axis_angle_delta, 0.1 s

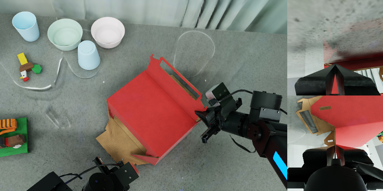R 419 -214 165, 48 58 -66, -66 73 17, 3. L 281 -22 24, 51 -60 -61, 81 57 11, 0. Camera 168 6 853, 40 -9 -91, -2 -100 8

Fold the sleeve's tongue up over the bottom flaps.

right position: 0.0 0.0 0.0; gripper: 0.0
left position: 0.0 0.1 0.0; rotation: 0.15 -0.27 0.95 0.4
